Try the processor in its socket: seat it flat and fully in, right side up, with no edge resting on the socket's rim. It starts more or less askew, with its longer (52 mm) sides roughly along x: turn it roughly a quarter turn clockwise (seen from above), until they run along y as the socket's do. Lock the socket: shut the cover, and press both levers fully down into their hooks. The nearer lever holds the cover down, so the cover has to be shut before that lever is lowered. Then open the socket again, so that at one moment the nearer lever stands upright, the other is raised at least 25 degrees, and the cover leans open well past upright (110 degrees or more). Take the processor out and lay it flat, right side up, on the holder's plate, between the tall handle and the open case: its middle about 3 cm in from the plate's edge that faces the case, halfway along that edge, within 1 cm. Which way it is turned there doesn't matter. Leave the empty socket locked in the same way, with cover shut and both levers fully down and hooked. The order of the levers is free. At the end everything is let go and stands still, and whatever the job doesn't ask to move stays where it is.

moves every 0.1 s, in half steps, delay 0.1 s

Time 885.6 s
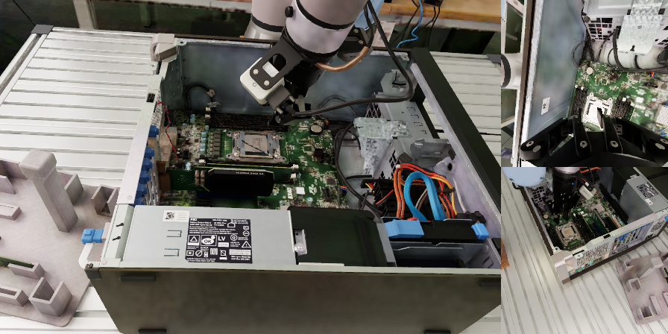C547 R517602374482594530522534409040

R497504519518514513500
R497506516518514513500
R497506516518514513500
R497506516521516513500
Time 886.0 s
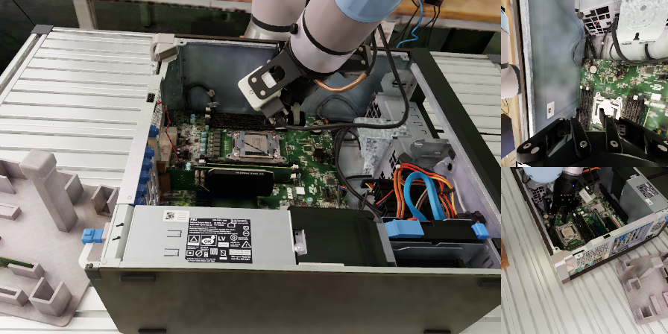C547 R516603377478587544509547412044

R500508516518508507500
R500508513517502504500
R500510513519498503500
R499508510516500503500
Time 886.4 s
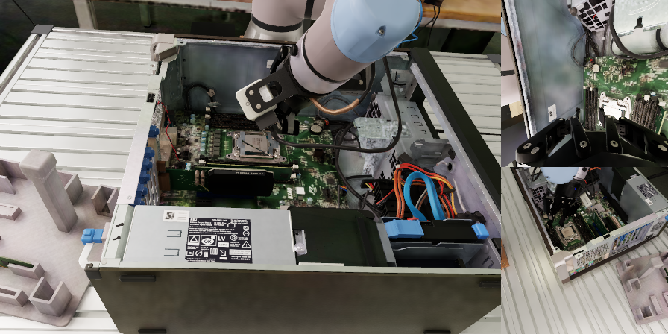C547 R516604380476580555503557418044

R501508508514500502500
R499508507511500502500
R500508506511498502500
R500508506509498502500
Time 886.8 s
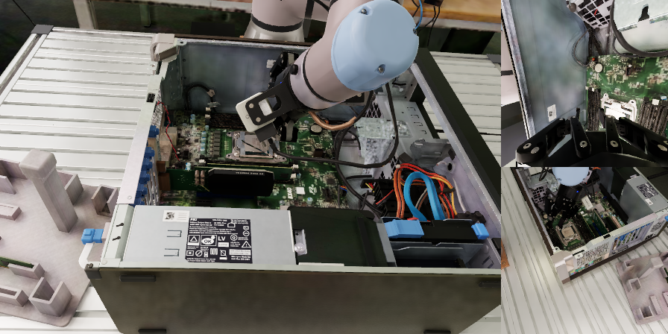C547 R516605381475575561502564423044

R502506504509498502500
R500504506509500502500
R500504506507500501500
R499504504507500501500
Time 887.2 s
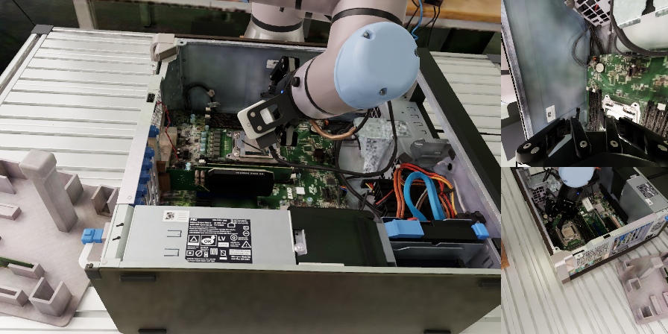C547 R516607382473571565502568426044

R500506503507498501500
R500506503507500501500
R502506504
R500504503
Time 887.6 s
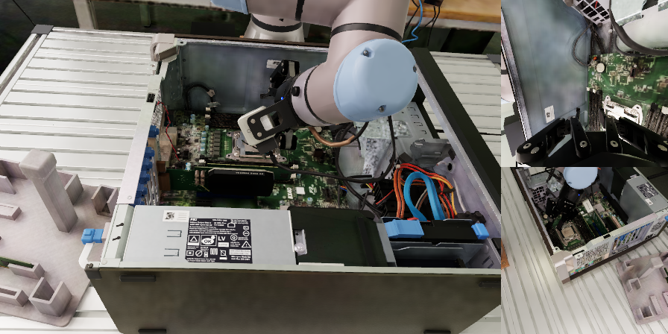C547 R516608382473569568502571429044

R500504503
R500506503
R502508504
R502508504
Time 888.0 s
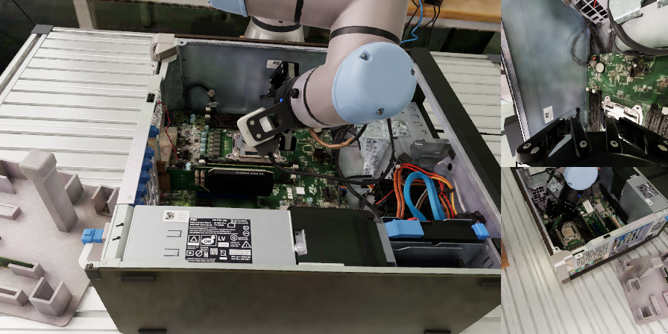C547 R516608382473568568502571429044

R502504504
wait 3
R500502503
R500504503
R502506501
R500508500
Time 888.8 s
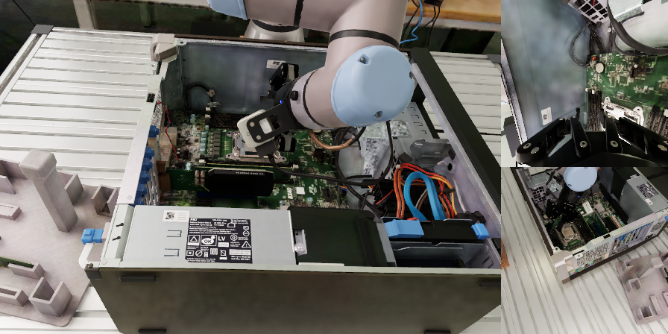C547 R516609383473568568502571429044

R500508500
R502506501
R502506501
R502506501
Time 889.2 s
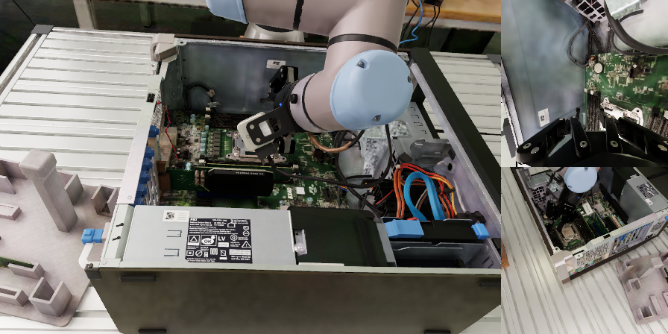C547 R516610383473568568501571429044

R502506501
R502502501
hold
hold
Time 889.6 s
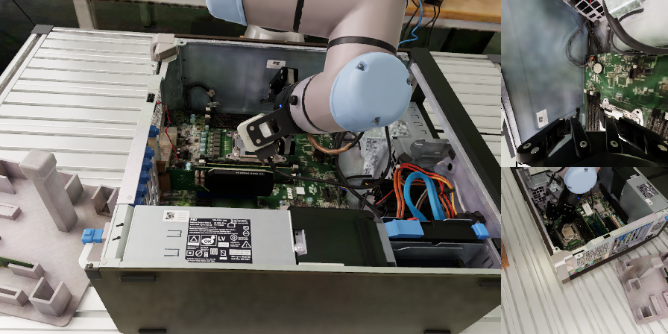C547 R516611383473568568501571429044

hold
R500502500
R499502502
R500502503
R500502503
hold
hold
hold
hold
R500502503
R500502503
R500502503
hold
hold
hold
hold
hold
hold
hold
hold
hold
hold
hold
hold
R500502503
R499502504
R499502504
R500502503
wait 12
R500500500
R500498500
R498498499
R498498496
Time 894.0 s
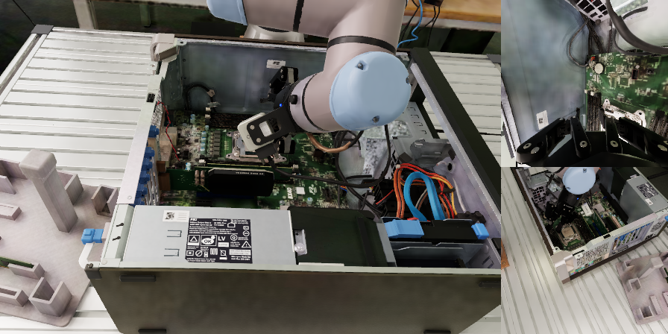C547 R516611384473568568502571429044

R498498493
R500500494
R501500496
hold
